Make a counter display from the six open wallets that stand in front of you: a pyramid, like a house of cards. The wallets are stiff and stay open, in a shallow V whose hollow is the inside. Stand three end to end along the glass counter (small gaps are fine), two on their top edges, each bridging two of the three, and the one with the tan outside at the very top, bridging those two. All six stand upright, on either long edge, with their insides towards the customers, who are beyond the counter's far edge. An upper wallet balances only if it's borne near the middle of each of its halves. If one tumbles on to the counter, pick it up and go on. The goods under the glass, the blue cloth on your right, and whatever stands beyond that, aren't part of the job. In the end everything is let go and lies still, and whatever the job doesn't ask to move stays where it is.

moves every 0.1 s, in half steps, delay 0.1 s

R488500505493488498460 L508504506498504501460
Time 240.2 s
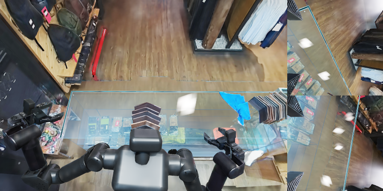C560 R613767331476559577595500530103e590775232 L370733357549558565580500440103e371744261

R476500509485476494460 L515506511498508501460
R482500507488480495460 L513504510498506501460
R482502507488480495460e545452489 L510504509498506501460e497478490
R476502509486474493460e555440491 L516506513497508503460e494472489
R490502503489482493464 L508510506494504502462
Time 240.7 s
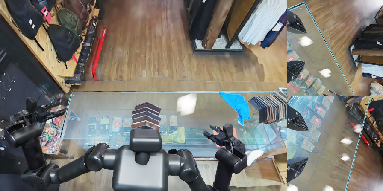C560 R607767334465568565588500548043e600767232 L374734359552559562576500435046e370742261

R488502505489482493478 L512508508497506503474
R478502508486474493490 L515508511498508501488
R482502507489480493500 L512506508498506501500e496482495
R482502507491480492500e534452503 L512506508497506503500e496478495
R475502508490472491500e540440508 L513510510495508504500
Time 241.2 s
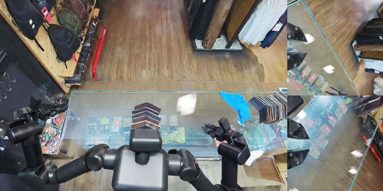C560 R603767336458575552578500563021e610756235 L377735361554561558573500432021e369739261

R488502505491482492500 L512508508497506503500
R487502506491482492500 L513508510497508503500
R478502508490474491500 L517508512497510503500
R484502506492480494500 L515506508497508503500e496480501
R484502506494480492500e523454515 L514506507497508503500e496478501
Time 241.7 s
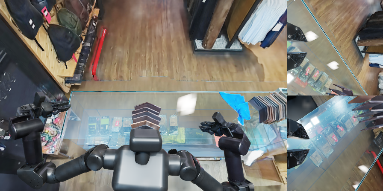C560 R599767337456581538564499577021e618746239 L381736364557563553568501426021e368736263

R478502508491472489500e529444523 L513510510495508504500
R487502506492480491500 L512508508496506501500
R484502506494480492500 L514508507497508503500
R478502508494472489500 L518508509497512503500
R484502506495480491500 L514508507497508503500
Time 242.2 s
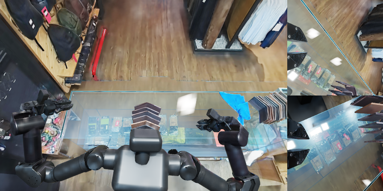C560 R594767339456586525549499587021e622738244 L384738365558566548563500422021e368733264

R484502506495480491500e515462524 L514508507497508503500
R478502508494474489500e518454534 L518508509497510503500e495478509
R485502507495482491500 L514506507497508503500e497478505
R484502506496480493500 L511510507495508504500
R478500508497472490500 L518510509497512505500
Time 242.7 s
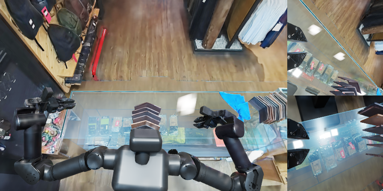C560 R589767341460591514529499596021e626729252 L387739367560568542557500418021e367729267

R484500506496480493500 L514508507497508503500
R484500506497480490500 L514506507497508503500
R479500509497472487500 L516508507497512505500
R482502507498478491500 L515508506498510504500
R485502507499480493500 L515508506497510503500
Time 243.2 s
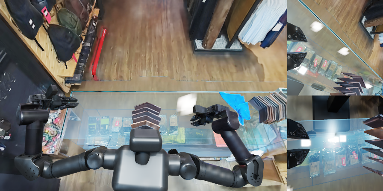C560 R584767343466594504509499600021e628723260 L391740369561571535549501413021e366727271

R481502508498472488500 L518508509495512504500e497480518
R484502506498480491500 L515506508495510504500e497480513
R482502507499480493500 L514510507497510505500
R479500509500472490500 L516510507497512505500
R484500506499480493500 L514506504498508504500
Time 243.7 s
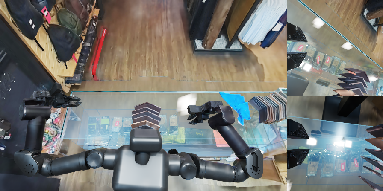C560 R580767345473596498490499600021e629719267 L395742371562574528542500409021e365724274

R484502506501480492500 L515508506498510504500
R479502509501472489500 L519508507497514505500
R484500506501480492500 L515508506497510503500
R485500507501480492500 L515508506498510504500
R479502509502472490500 L518508506498514507500
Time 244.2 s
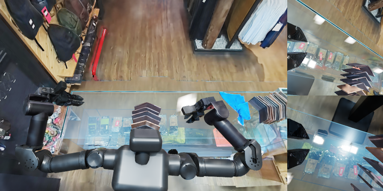C560 R576767347481598495471499596020e628715275 L398743372561576522533500406021e365722279

R484502506502478493500 L517506504498510504500
R484502506502480493500 L515506506498510504500
R478500511504472489500 L518508506497514505500
R484500508504480492500 L517508504497512505500
R484500508503480495500 L514508504498512504500
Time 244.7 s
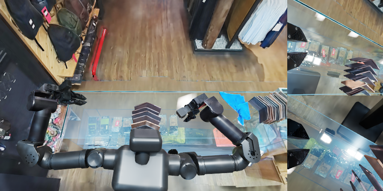C560 R571767349490599495451500587020e627711282 L402744373559579515523500403021e365721284

R478500511505472491500 L517508504498514507500
R484502508504480492500 L514508504497510505500
R482500507505480493500 L517506504499512506500
R478500511508472494500 L519508505498516507500
R482500507506480495500 L517508504498512504500
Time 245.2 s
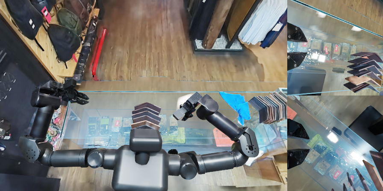C560 R566767352498600499432499573020e625708288 L407745374556583507511501401021e366720289

R484500508505480493500 L517508504499512506500
R476498512506472492500 L517508504498514507500
R481498508506480495500 L515506503498512504500
R484500508507480496500 L515508503499512506500
R478500511511472494500e487474516 L518508503499516508500
